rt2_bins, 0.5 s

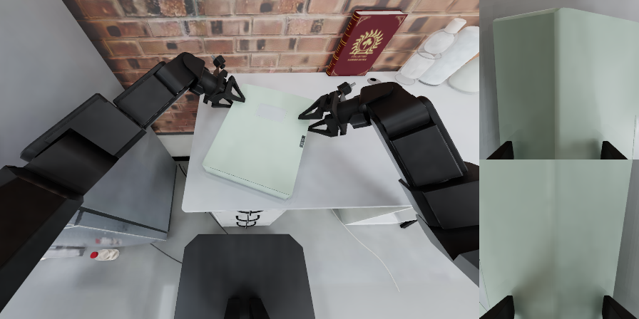R 552 -176 70, 32 65 -69, -19 -67 -71, 51. L 639 31 71, 4 -77 -63, -32 -61 72, 51. Base. Camera 220 25 422, 50 0 -86, 0 -100 0

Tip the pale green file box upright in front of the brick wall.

0 147 134 188 96 63 145 131 137 137 189 105 60 144 130 128 128 128
